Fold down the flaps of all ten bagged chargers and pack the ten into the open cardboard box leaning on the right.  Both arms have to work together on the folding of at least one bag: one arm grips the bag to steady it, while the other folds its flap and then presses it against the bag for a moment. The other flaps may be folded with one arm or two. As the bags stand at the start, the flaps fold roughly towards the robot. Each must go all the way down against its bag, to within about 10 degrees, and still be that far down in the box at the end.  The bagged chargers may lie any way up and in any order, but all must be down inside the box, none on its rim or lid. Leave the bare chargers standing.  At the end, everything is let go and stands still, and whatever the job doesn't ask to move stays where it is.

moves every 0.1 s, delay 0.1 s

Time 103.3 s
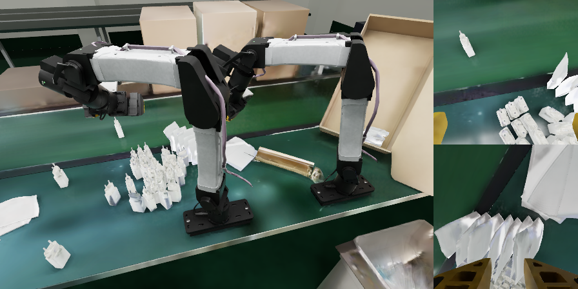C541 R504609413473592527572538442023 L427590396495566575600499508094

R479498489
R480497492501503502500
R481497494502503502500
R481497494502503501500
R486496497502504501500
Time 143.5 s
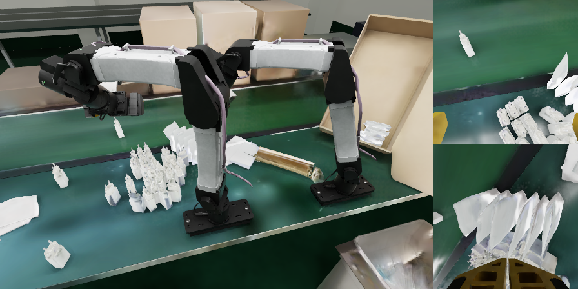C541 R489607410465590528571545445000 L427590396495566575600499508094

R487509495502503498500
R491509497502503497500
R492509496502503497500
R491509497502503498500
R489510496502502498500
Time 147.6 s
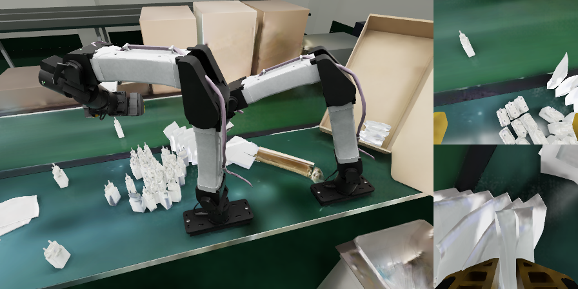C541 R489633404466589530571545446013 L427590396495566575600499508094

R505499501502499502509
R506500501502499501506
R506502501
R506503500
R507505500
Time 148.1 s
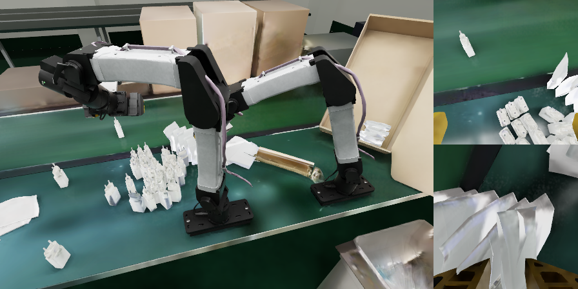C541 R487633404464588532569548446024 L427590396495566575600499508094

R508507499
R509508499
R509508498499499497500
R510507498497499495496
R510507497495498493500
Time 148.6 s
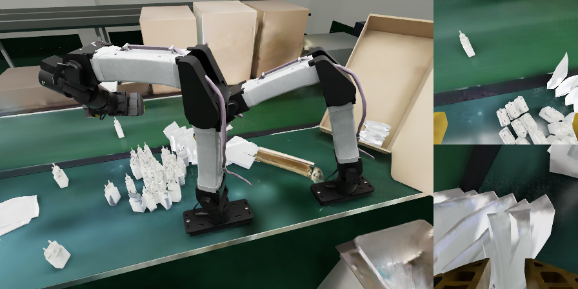C541 R488635404464588532569548446024 L427590396495566575600499508094

R507505497494499492495
R502504497492499493500
R500503498493499496500
R499504498495499499500
R499502499496499500500
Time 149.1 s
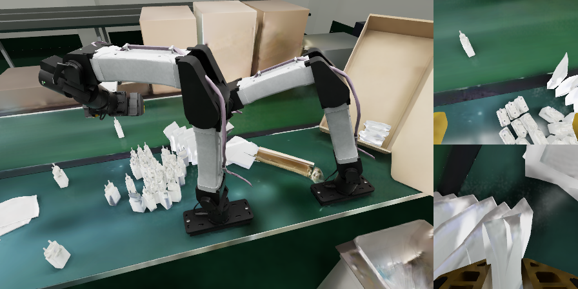C541 R490636403474593527574537445019 L427590396495566575600499508094

R500502500497499500500
R500502500
R501503500
R501503501
R501502501
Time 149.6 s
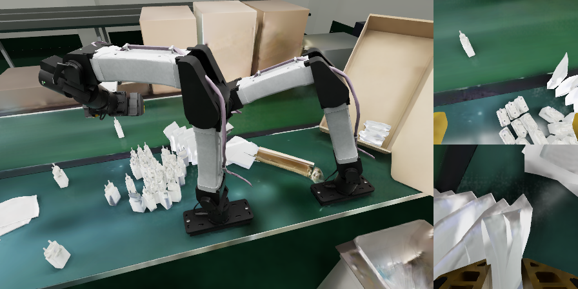C541 R490636402473593525575536444019 L427590396495566575600499508094

R501502501
hold
hold
hold
R501501500500500500481
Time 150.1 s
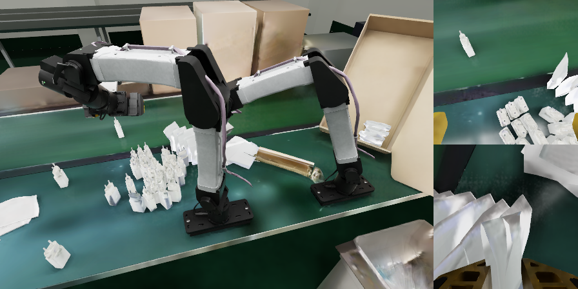C541 R490636402473593524575536444019 L427590396495566575600499508094

R501501500500501500481
R501501500500501500487
R501501500500501500487
R501501500500501500487
R508487500
R515473499
R527454504
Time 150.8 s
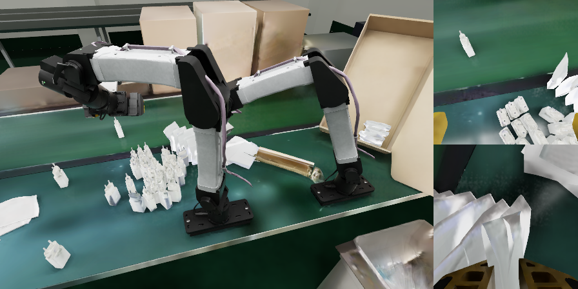C541 R491636402474594524575535444014 L427590396495566575600499508094

R536436510501501503490
R540428519503503507490
R546432523504505507490
R545450522505507505490
R542466519505508502490
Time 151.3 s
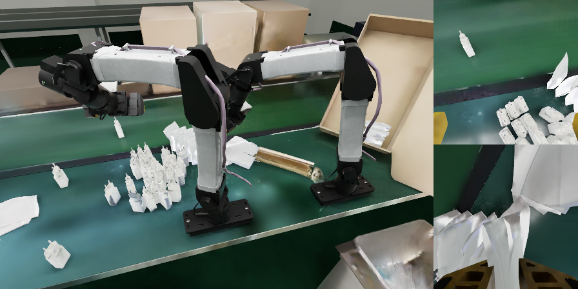C541 R507616409476594526571535439014 L427590396495566575600499508094

R540475518505509501490
R532480514505508501490
R533479516506510501490
R537478517507511501490
R543478521507514501490
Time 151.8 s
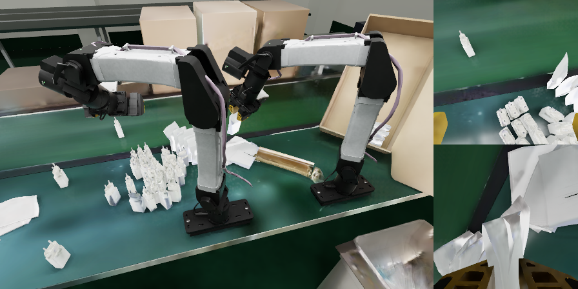C541 R519610415478593531564537433014 L427590396495566575600499508094

R536480517507512502490
R536481515507512502490
R540483515507513501490
R545482518507515501490
R537483514507512501490
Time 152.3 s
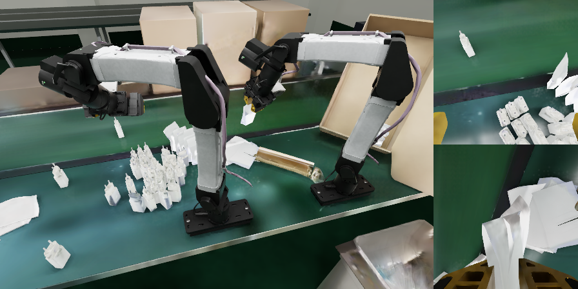C541 R532605423483591539553542426014 L427590396495566575600499508094

R538484513507512500490
R542486512506513500490
R548486514507515500490
R538486511507512500490
R539487509507511500490
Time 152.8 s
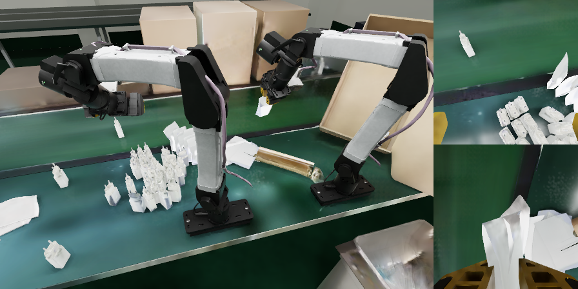C541 R546601429489588546540546421014 L427590396495566575600499508094

R543489508506512500490
R549488509507514500490
R539488506507511500490
R539490505506511499490
R542492504506512499490
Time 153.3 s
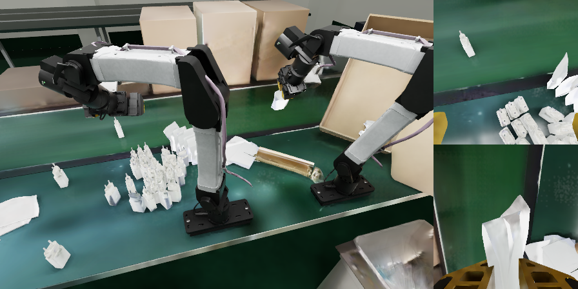C541 R561598433495586551526551418014 L427590396495566575600499508094

R548492505507513499490
R539491503506510499490
R538492502507509498490
R541494502506510498490
R548494501507512498490
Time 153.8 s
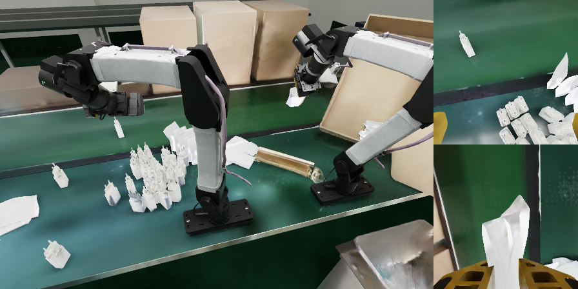C541 R576597436504583555512554417014 L427590396495566575600499508094

R537493500506509498490
R536494498506508498490
R539496498506509498490
R546497497506511498490
R534496496505508499490
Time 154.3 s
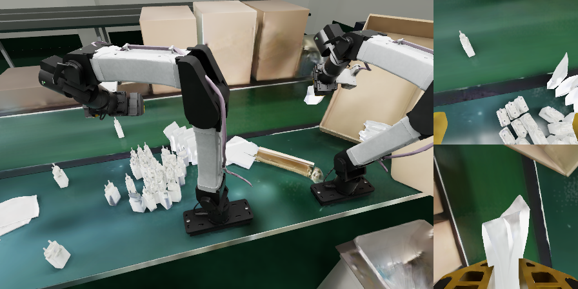C541 R593597437514580559498559420014 L427590396495566575600499508094

R532498495504507499490
R534499495504508500490
R540500493504509500490
R529499494504506500490
R528500493504505500490
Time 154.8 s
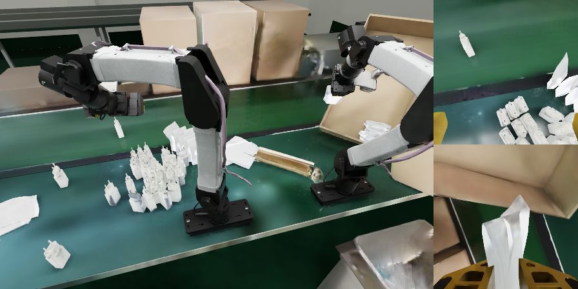C541 R609597437524577559484563424014 L427590396495566575600499508094

R532501493505506500490
R534502492504507499490
R534503492504507499490
R534504493504508500490
R526503493504505500490
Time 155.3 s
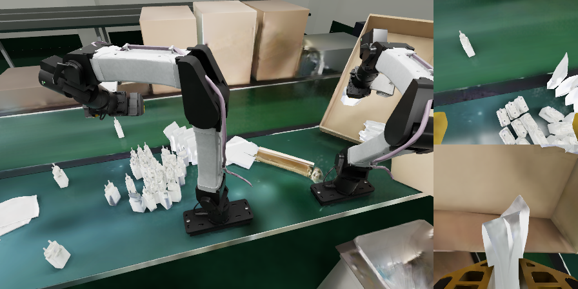C541 R625598436533574559472567431014 L427590396495566575600499508094

R524504493504505500490
R527505494504505500490
R530507493504506500490
R528509494503505500490
R523513495502502500490
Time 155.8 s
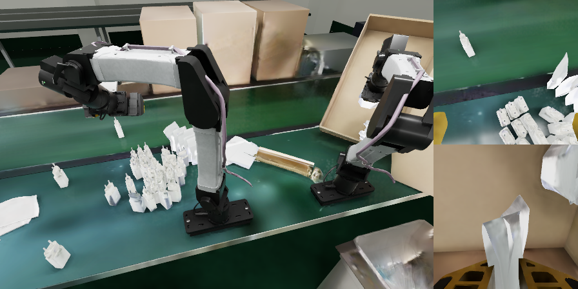C541 R640600433542571557463571440014 L427590396495566575600499508094

R520514496501501500490
R517514496
R515514497500499500490
R512515498
R509515499500498500490
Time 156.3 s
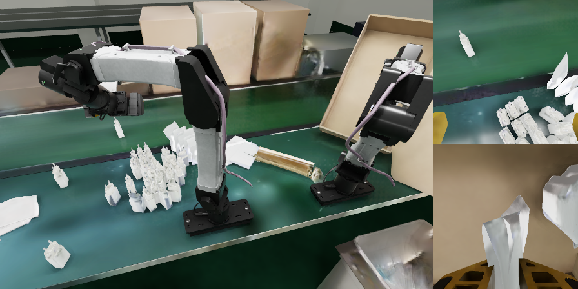C541 R651605432545570556459572444014 L427590396495566575600499508094

R507515499
R506515499
R502511499
R500511500
R500510500
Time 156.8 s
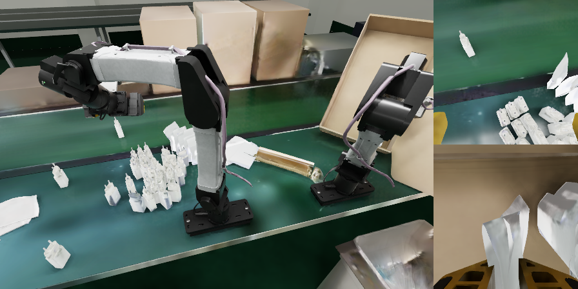C541 R655611431545570555458571444014 L427590396495566575600499508094

R501511500
R499508499
R498507500
R498507500
R498510500
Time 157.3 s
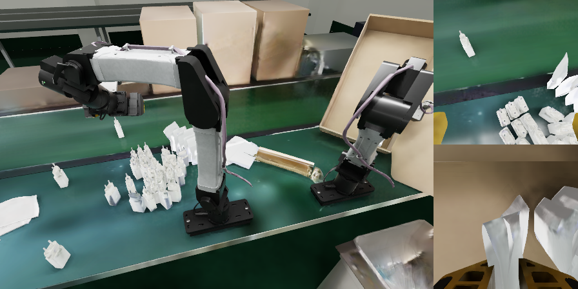C541 R656614431545570556459572444014 L427590396495566575600499508094

R498511500
R498508500
R497504499
R497501500
R497500500
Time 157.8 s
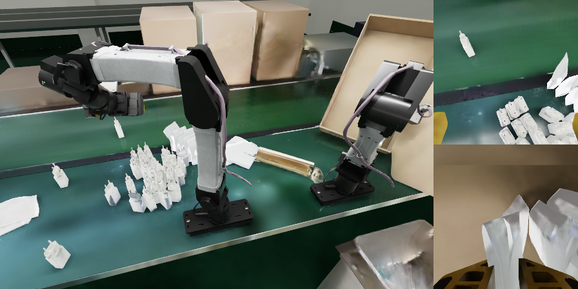C541 R656617431545570555459571443014 L427590396495566575600499508094

R497500500
R497500500
R498500500
R498498500
R499497500
R500497500
R500497500
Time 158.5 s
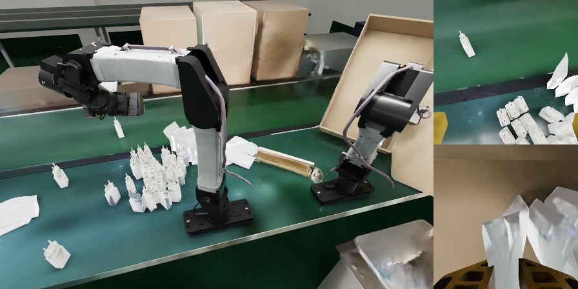C541 R656617431544570556459571443014 L427590396495566575600499508094

hold
hold
hold
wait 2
R500500499501501500514
R500499499501500500509
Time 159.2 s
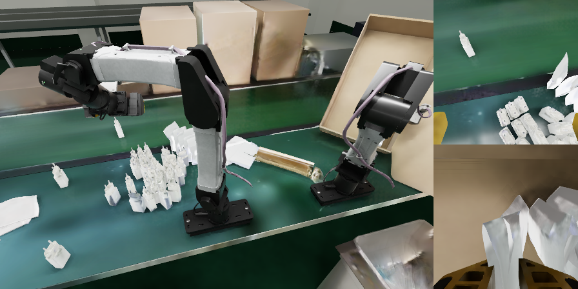C541 R656617431544570557460572443015 L427590396495566575600499508094

R490488494500500501506
R481478489
R473469492
R470461502504501497500
R468463504504502497500
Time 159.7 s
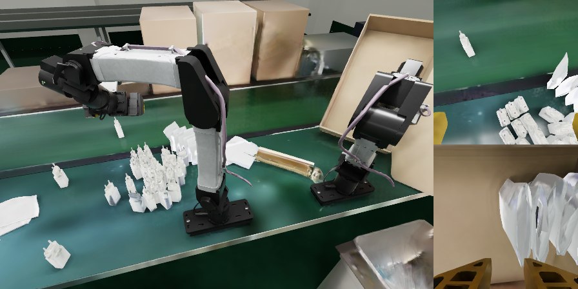C541 R647613427541572556459569440023 L427590396495566575600499508094

R482473502503504498500
R483477503502504497477
R476480505501503498477
R469479506501501498495
R470477507501500497500
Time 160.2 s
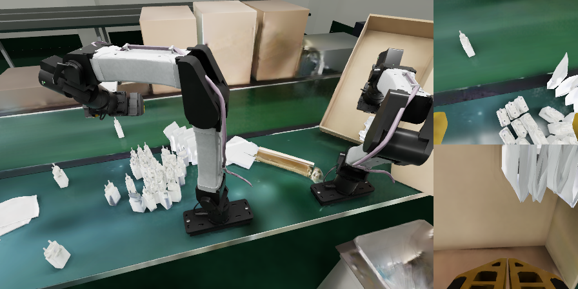C541 R633607429537572558464569437000 L427590396495566575600499508094

R470479508501499497500
R470481509501498497500
R469484510500497498500
R468486511499495498500
R466486512499494498500
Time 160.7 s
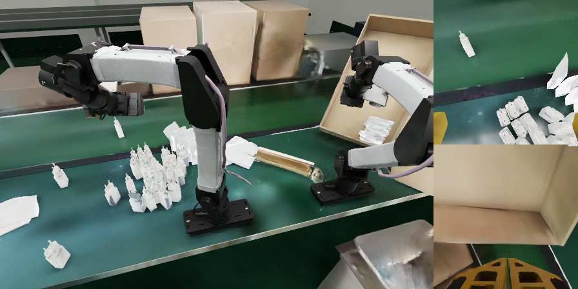C541 R616603432531573561473568432000 L427590396495566575600499508094

R476488510500497498500
R475489510500496498500
R470489510500495498500
R463489512499492498500
R473491511500495498500
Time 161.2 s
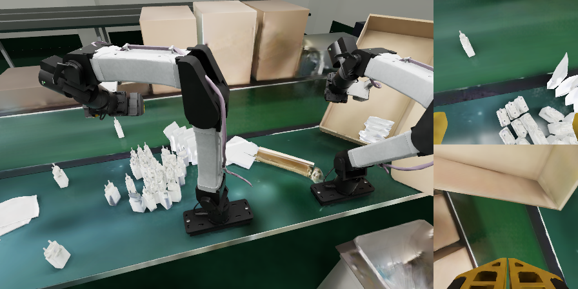C541 R601602435522575562485565426000 L427590396495566575600499508094

R473491510500495498500
R468491510499493498500
R461491511499491498500
R470492510500494499500
R470492509500494499500
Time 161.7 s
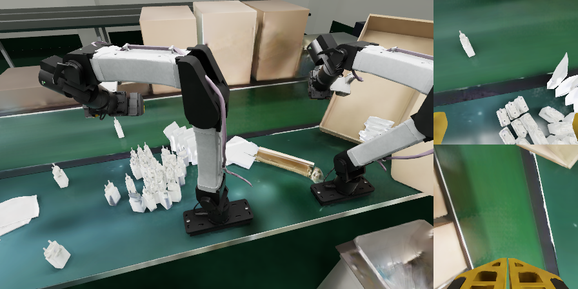C541 R587602438513578562497562422000 L427590396495566575600499508094

R465492509499492499500
R458493509498490498500
R468494507499493498500
R467495505499492499500
R462494504499491499500
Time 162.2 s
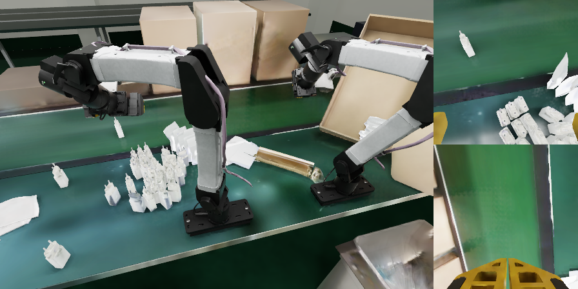C541 R573601440506580560508560420000 L427590396495566575600499508094

R455495504498489499500
R464497503498491500500
R464498501498491500500
R459497500497489500500
R451497499497487499500
